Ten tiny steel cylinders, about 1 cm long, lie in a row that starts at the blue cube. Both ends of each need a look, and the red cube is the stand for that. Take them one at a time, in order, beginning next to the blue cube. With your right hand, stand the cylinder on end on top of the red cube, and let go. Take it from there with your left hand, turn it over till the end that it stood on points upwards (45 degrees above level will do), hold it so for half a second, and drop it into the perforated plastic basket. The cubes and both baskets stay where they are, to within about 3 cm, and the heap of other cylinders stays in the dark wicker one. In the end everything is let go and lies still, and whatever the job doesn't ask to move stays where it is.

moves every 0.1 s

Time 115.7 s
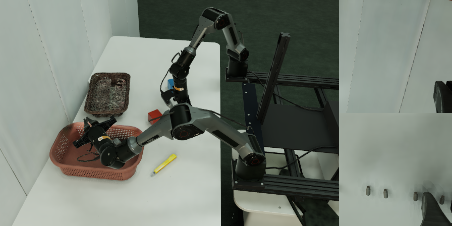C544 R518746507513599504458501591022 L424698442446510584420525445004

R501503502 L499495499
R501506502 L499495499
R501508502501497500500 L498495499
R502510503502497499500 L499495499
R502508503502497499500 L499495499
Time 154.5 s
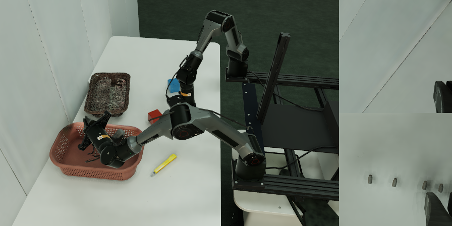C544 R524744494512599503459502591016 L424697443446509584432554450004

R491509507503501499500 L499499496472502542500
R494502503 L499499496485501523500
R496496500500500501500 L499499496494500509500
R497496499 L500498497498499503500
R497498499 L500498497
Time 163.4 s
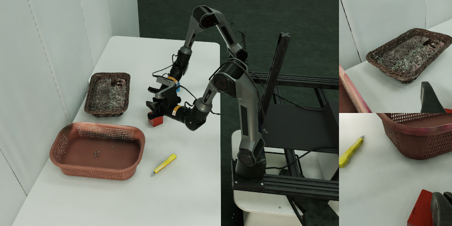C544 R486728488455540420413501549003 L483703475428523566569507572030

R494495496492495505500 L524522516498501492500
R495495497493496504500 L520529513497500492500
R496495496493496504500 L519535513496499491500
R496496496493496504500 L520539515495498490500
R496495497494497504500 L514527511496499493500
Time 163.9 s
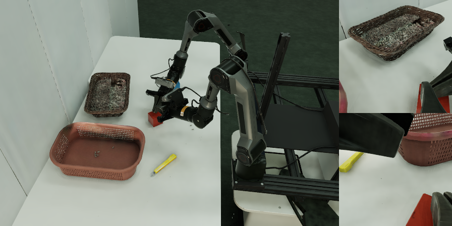C544 R485729486458532415411503545003 L491715480431535563568502574030

R497495498495497504500 L509525507496498495500
R497494498495497504500 L506524507497498496500
R497494498496497503500 L505524508497498496500
R497494498496498503500 L503516508498499497500
R497494499497498503500 L501512508499499498500
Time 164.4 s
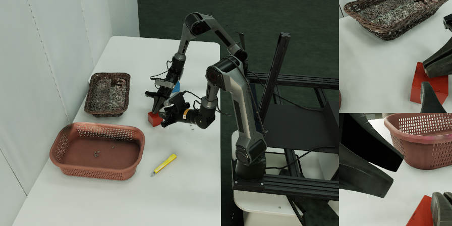C544 R484730486460527412409503542003 L493724480430543558564501577030

R498495499497498502500 L500512507
R498494499497499502500 L501510506
R498497500498499502500 L501505506
R498499501 L500500507
R498501502 L500498507
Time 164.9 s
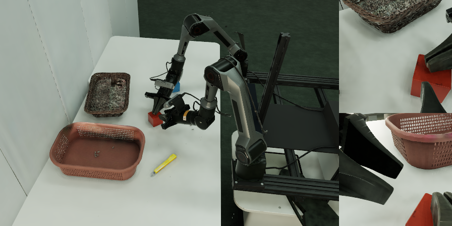C544 R484731486461526412409503541003 L494727480431545556564501577030

R498500501 L500498507
R498499501 L500498507
R498498501498500502500 L500498507
R498498501 L500498507
R498498501 L500498507
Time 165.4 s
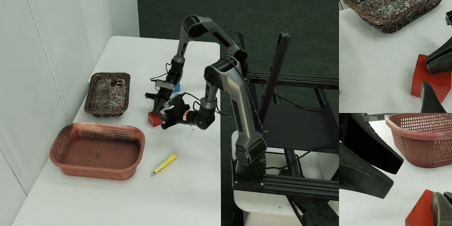C544 R485732486461525411409503541003 L494727480431545556564501577030

R498498501 L500498507
R498498500 L500498507
R498498500 L500498507
R498498501 L500498506
R499498500 L500499504
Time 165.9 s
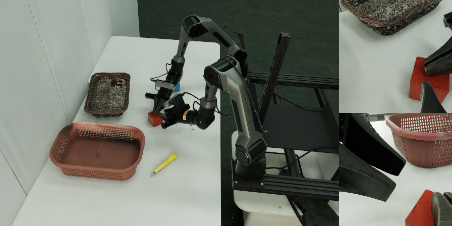C544 R485732486461525411409503541003 L493727482431544557564501577030

R499498500 L500499502
R498498500
R498498500
R499498500
R498498500
R498498501
R498494501500500501520
R499489500500500501520
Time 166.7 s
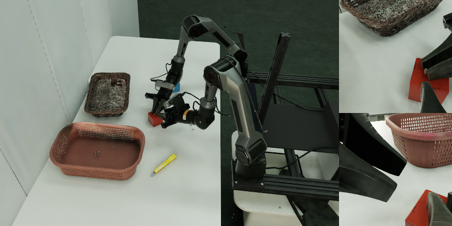C544 R485732486461524411409502541017 L493726482431543557564501577030

R498486501500500500510
R499484502501500500500
R505480513506500497500 L492502505501497501500
R511477524509500495500 L485503510502495502500
R513477529511500495500 L481503512502495503500
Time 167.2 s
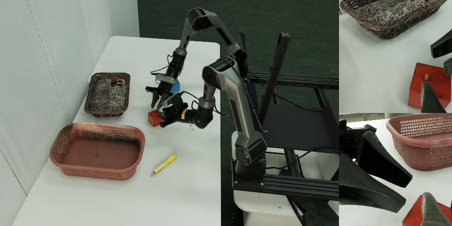C544 R486725491462530413408501540022 L491727484429542557563501578030

R512483529511501495500 L479505511502494503500
R511490526511502495500 L480507510501494503500
R510495522510503495500 L483507509501495503500
R508497519509503496500 L487506506500496502500
R505498512506502498500 L491508504500497502500
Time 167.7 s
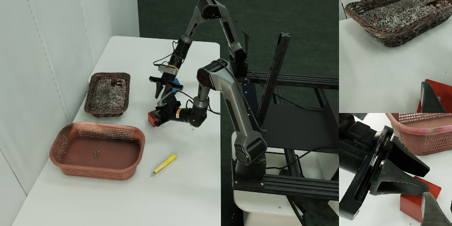C544 R490721500463543418409500542022 L484730489424538553558500582030

R502498507503501499500 L494509502500498502500
R501498503 L496508500
R500495500499500500500 L497505499
R499493498497500500500 L498503499
R499491496496499501500 L498503499
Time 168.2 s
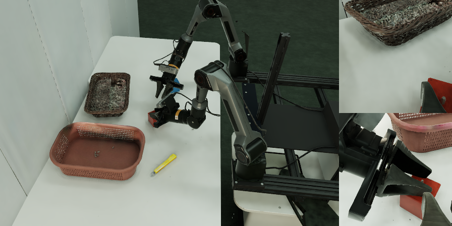C544 R490721500463544418409500541022 L483732489423537553557501582030

R498490495495499501500 L498503499
R498491496496499501500 L498502499
R498493497497499500500 L498501499
R498495498 L498500499
R498496499 L499500498
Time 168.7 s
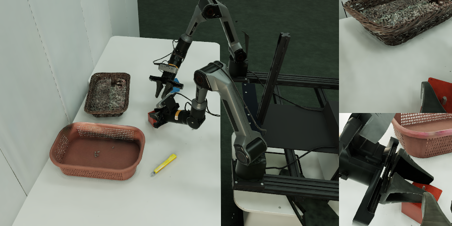C544 R490720499464541416408501540022 L482733490423536553557501582030

R499496499 L499500498
R499496500 L499501498
R499496499 L499501498
R499496499 L499501498
R499496499 L499500498
R499496499 L499500498
R499496499
R499496500
R499497500 L499500498
R499498500 L499500498
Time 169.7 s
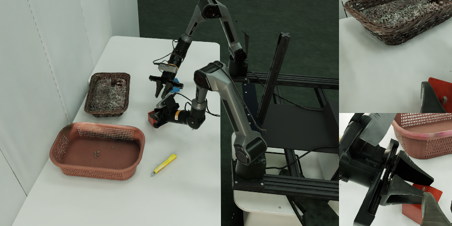C544 R490719499464541416408502540022 L482733490423536553557501582030

R499498500
R499498500
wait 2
L500500500500499501495
L500500500500499501495
L500500500500500500495
L501501501500501500495
L502501502500501500495
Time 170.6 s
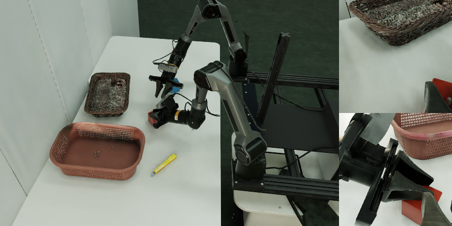C544 R490719499464541416408502540022 L482733489422536551555501583022

L502501502500501500495
L502501502500501500495
L502501502500501500495
L502501502500501500495
L502501502500501500495
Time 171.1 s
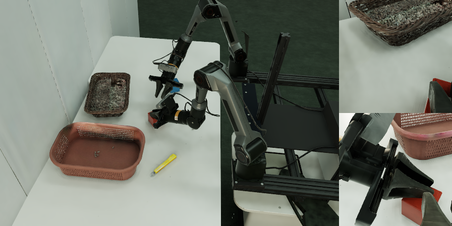C544 R490719499464540416408502540022 L482733489422536551555501583013

L502501501500501500495
L501501501500501500495
L501501501500500500495
L501501501499500500495
hold
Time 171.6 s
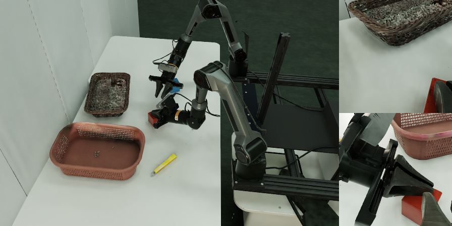C544 R490719499464540416408502540022 L482733489422536552556502583003

hold
hold
R503499504505506499500 L497486497497504505508
R506498508509512498500 L493471495494508511500
R506501509510512497500 L493471494494508511500
R510506507511513494500 L488469489494508512500
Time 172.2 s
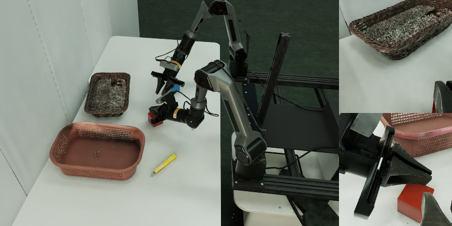C544 R490716501456546423413499549022 L480726488423531555561511579004

R513508506513513493500 L484470484493509513500
R515508505512513493500 L482471482493509513500
R518511504512512492500 L479472480493509512500
R520512502512511491500 L477474478493509512500
R523514500513511490500 L475476476493509511500
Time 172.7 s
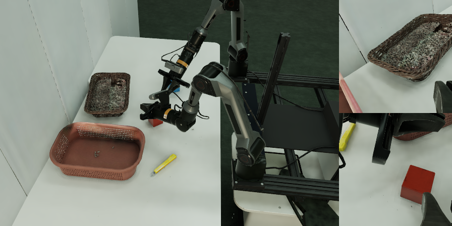C544 R496716501450560438420496560022 L471715480425523562566528570004

R518512501510509491500 L482483483494507508500
R520514501510508490500 L480483483495507508500
R523516499510507489500 L476483481495507509500
R526517496511508488500 L471481476494508511500
R521515498509507490500 L477484481495506508500
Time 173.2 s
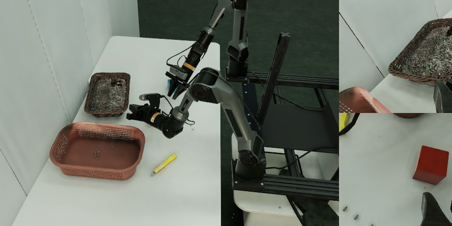C544 R504720499452573451426497568022 L460709472429518568568541561004

R520515498510507489500 L478486480495506507500
R520514495510506489500 L475487477495506507500
R522514493511506488500 L470485474495507508500
R518513496509505490500 L477491478496505506500
R517516497509506489500 L477495478495505505500
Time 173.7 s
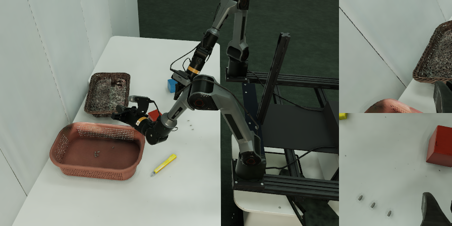C544 R510723496458582462431498572022 L450702464433513573567553552004

R518519497510506487500 L474496475495505505500
R521521495511507486500 L470493473495506506500
R518518498509505488500 L476495476496504504500
R518518498509505488500 L476496476496504505500
R517518498510506487500 L474495475496505506500
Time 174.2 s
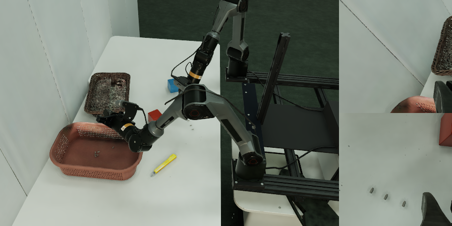C544 R515727493467590473437500578022 L439700455437511577565563543004

R519520497511507486500 L470493472496507507500
R517517499509505488500 L477494477497505505500
R518519499510507485500 L478495477497505505500
R519522498512510482500 L476495476496506506500
R520524497513512479500 L479496479497505505500
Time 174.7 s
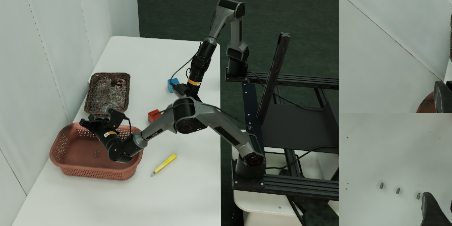C544 R519732490480597486446502584022 L427698446443509582560572534004

R521525499513512478500 L484497481498503503500
R519523501511512479500 L492499489486503521500
R517521503510511481500 L497499494474504539500
R514518504509510483500 L500500496464505554500
R511515505508510484500 L500499496461505559500
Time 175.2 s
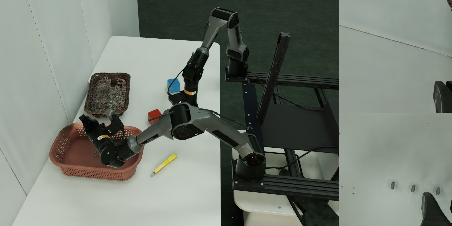C544 R522739488501600497460503592022 L424697443445508583524597506004

R510513507507508486500 L499499496460504560500
R510511507506507488500 L499499495460504560500
R510509506505505490500 L499500495460504561500
R509508506505503492500 L499499495460504561500
R504514508505502495500 L499499495460504561500
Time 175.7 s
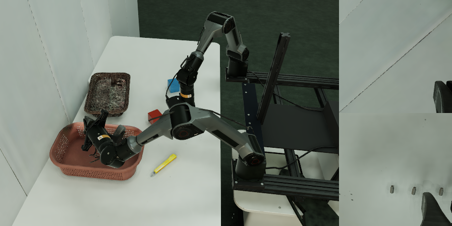C544 R523741488510600500467503594022 L424697443446509584443569456004

R499519511506501496500 L499498495462504557500
R500517510505500497500 L499498495473502541500
R502510506503500498500 L499498496486501522500
R504503502 L499498496494500508500
R505504502 L499498495
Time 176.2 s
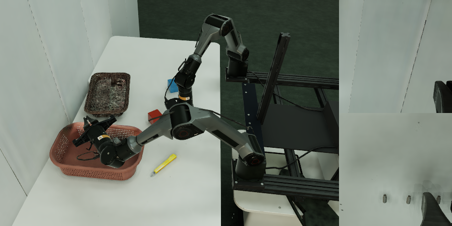C544 R522744489511599502468501595022 L424697443446509584420524446004

R505506502502499498500 L499498495
R505508503502499498500 L499498495
R504511503502499498500 L499497496
R504513503502499498500 L499497496
R505514503502499497500 L499497496
R506512503502499497500 L499497496
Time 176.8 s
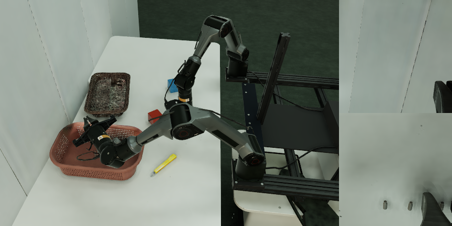C544 R522746489511599502469501595022 L424697443446509584420524446004

R506506503502499498500 L499497496
R506502503502499498500 L499497497
R506500503502499498500 L499498498
R506501504502500498500
R505501504502500498500
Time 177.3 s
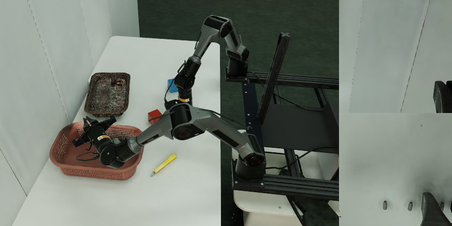C544 R522747489511599502469501595022 L424697442446510584420524445004

R505501503502499498500
R505501504502499498500
R505501503502499498500
R505501503
R505501503
R504501503
R504501503
R504501503
R505501503
R505501503
R504501503
R504501503
R506500504502500498495 L500499500500500500527
R507500506502500498495 L500500500500500500527
R507502506502499498495 L500500500500500500515
R507504506502499498495
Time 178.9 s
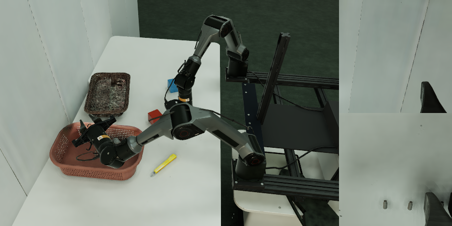C544 R522746489511599502469501595016 L424696442446510583420523445030

R506505506502499498495
R506505505502500498495
R506504504502500498495 L500500500513498480500
R506504504502500498495 L500500500527496461500
R505504504502499498495 L500500500537495445500
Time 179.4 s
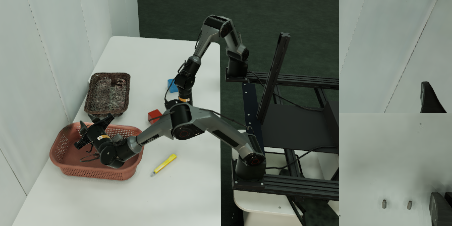C544 R522746489511599502469501595004 L424697442446509583430550449030

R505503504502499498495 L500500500540495440500
R504500503 L500500500541495438500
R504497502 L500500500541495438500
R499488500498496504500 L500501499542495438500
R495480500495493510508 L500502499542495438500
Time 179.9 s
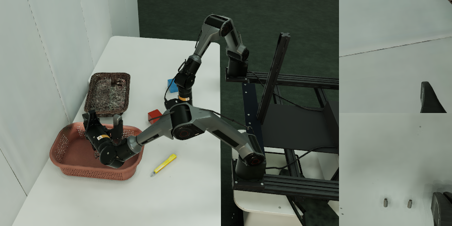C544 R521744489509600501468502595002 L424696442445509583503600491030

R493478501493490515500 L501503500542495437500
R493480501491487518500 L501503500542495437500
R493483501491485518500 L504499502536493453500
R491484501491485518500 L508494504529491469500
R488485500490485519500 L516492509524488480500
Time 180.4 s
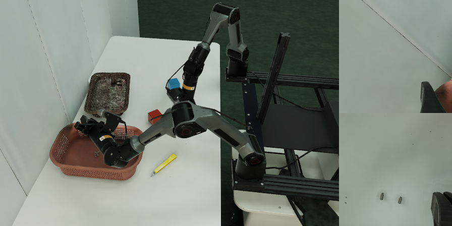C544 R516735489485598486453505588002 L426695442440506580559571539030

R486485501490485519500 L522490514522488483500
R485486501490487518500 L529492520519489484500
R483487502491488517500 L534494522517490484500
R486491502493491514500 L529497518513492487500
R487493502494491512500 L530500518511494488500
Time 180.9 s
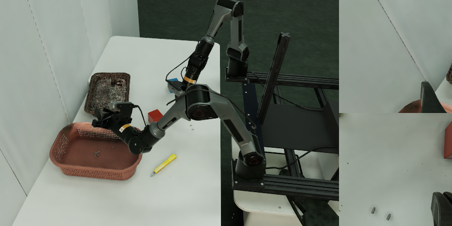C544 R509729489466589469438504579002 L438692449430503571564547561030

R487494502493492511500 L533502519509495489500
R485493502493492511500 L537503521509495488500
R490495502495494509500 L528503517507496491500
R489496501495493509500 L528505516506497491500
R487496501494493510500 L531507518506497490500
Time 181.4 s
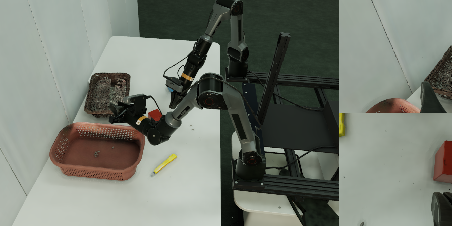C544 R503726489457580457432503573002 L451691457427506568565533568030

R485496501493492511500 L537509521506497489500
R490498501495493508500 L529508517505498492500
R490501501495493508500 L529510516504498492500
R489504501494492508500 L532512517503499491500
R486505501492492508500 L537513520504499490500
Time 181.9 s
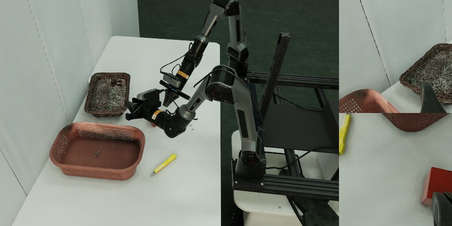C544 R495723489450567445426500567002 L464694465426511567567521571030

R491505500495493506500 L529512516503499492500
R492505499494493506500 L528514515502499491500
R491506499493492507500 L530517516501499491500
R488506499491491508500 L535521518501500489500
R491506498493493506500 L528517514501500491500
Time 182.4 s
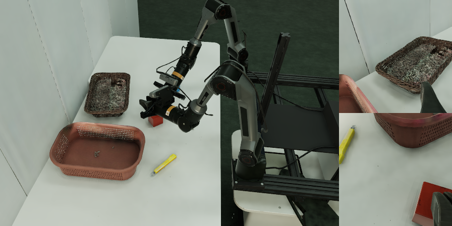C544 R490724489450555434420500560002 L476699472428518567569512571030

R492505497493492506500 L526520513500499491500
R491505496492492506500 L527524514499499490500
R490505496490491507500 L531530516498499489500
R494504496493493505500 L522524510498499492500
R496505496493493505500 L520530508497498491500
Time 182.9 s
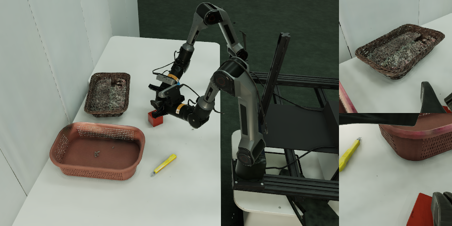C544 R486725488453543423415501553002 L486706478430525567570505571030

R496506496492493505500 L520536509496498490500
R496507496492493505500 L519535508495498490500
R497507496492493505500 L516537505494497491500
R499506496493493504500 L512536503494496492500
R500506497494495503500 L509531502495496493500
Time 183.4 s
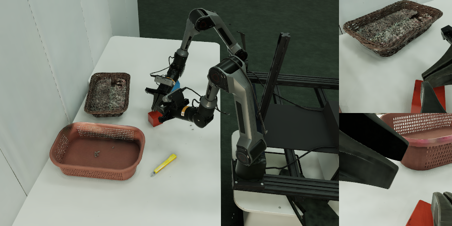C544 R484726487457531415411502546002 L492718482431537562568501574030

R501506497495495503500 L506527501496496494500
R501506497495496503500 L504523502497497496500
R501505498496496502500 L503519501497497497500
R501504498497497502500 L502515501498498498500
R502504499498498501500 L501512501498498498500
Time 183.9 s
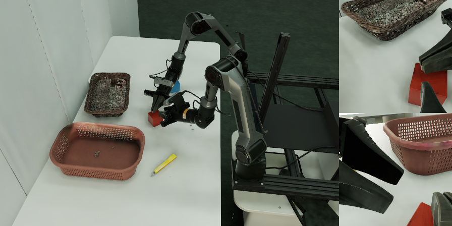C544 R483727486460525412409502542002 L493724482431543558565501576030

R502507500 L501509501
R503510501 L502507500
R503512502 L502506500
R503510502 L503506500
R502509501 L503506500
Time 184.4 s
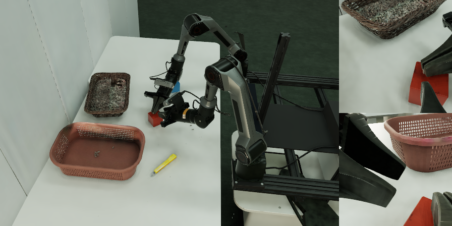C544 R484730486460524411409502541002 L493725482430543558564501577030

R502508501 L502506500
R502507501 L502506500
R502505501 L502505500
R502504500 L502505500
R502504500 L502505500
R502504500 L502505500
R502504500 L502505500
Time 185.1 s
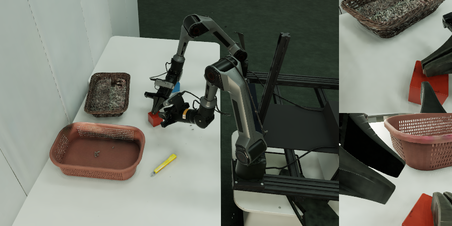C544 R484731486461524411409502541002 L493726482431544557564501577030

R502504500 L502504500
R501503500 L501502500
hold
hold
hold
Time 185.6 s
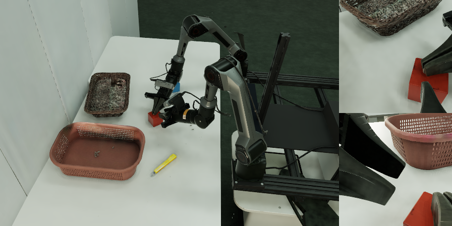C544 R484731486461524411409502541002 L493726482431544557564501577030

R500499500500500500520
R500496500500500500520
R500490501501500500511
R501485501502500499500
R506479513506500497500 L492501505502498502500
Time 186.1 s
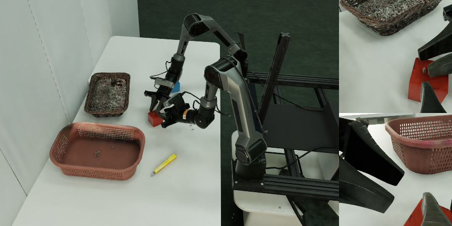C544 R484728487461524411409500540022 L493727482431544557564501577030

R512479524510500494500 L483503510503496503500
R515481530511500493500 L478502512503495504500
R514489530512502493500 L478502513503495504500
R513496526512502494500 L480503512503495504500
R511500523511503494500 L483503511503496503500
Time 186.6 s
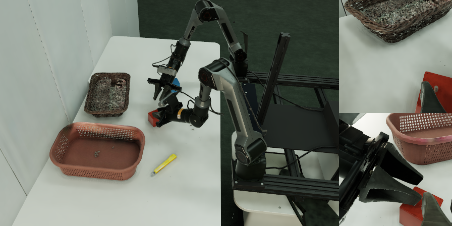C544 R488720497462538415409500541022 L485730487426540553559501581030

R509501519510503495500 L486502509502496503500
R507502512507502496500 L490503506502497503500
R504502507504502497500 L493505504502498503500
R503502504502501498500 L495504502
R501500501500501499500 L497502502
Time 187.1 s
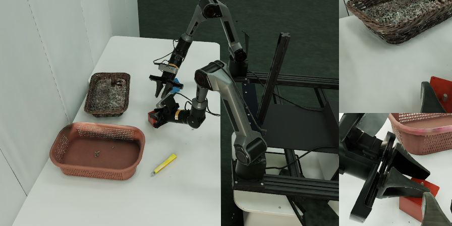C544 R490720500463543418409500541022 L482733489423538552556502583030

R500497499498500499500 L497500501
R500495497497499500500 L498499501
R500494495496499500500 L498499501
R499496496497499500500 L498499501
R500498498
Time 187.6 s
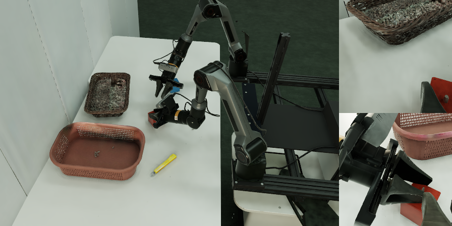C544 R490719499463540416408500540022 L482733489423537552556502583030

hold
hold
hold
L499499500501500500495
L500499500501500500495
L499499500501500500495
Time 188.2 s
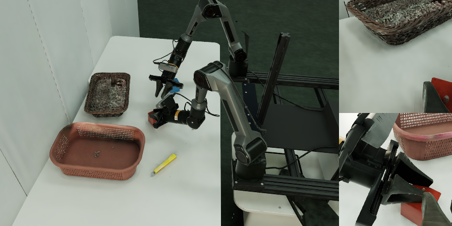C544 R490718499463540416408501540022 L482733489423537552556502583025

L499499500501500500495
L500499499501500500495
L500499500500500500495
L499499499500500500495
L500499500500500500495
